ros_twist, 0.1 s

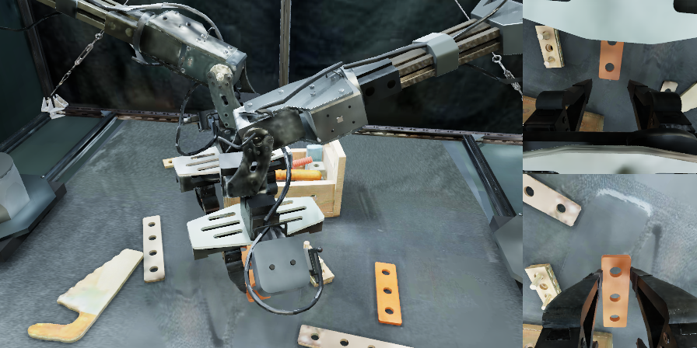R -135 -14 74, 0 -1 -100, -41 91 -1, 26. L -53 24 98, -1 -2 -100, -49 87 -1, 45. Camera -495 -67 480, 83 11 -55, 13 -99 0

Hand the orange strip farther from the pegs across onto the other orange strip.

right_twist: {linear: {x: -0.008, y: -0.129, z: 0.003}, angular: {x: -0.01, y: -0.01, z: -0.33}}
right_gripper: {position: 0.015}
left_twist: {linear: {x: 0.089, y: 0.186, z: -0.009}, angular: {x: 0.00, y: 0.01, z: -0.13}}
left_gripper: {position: 0.057}
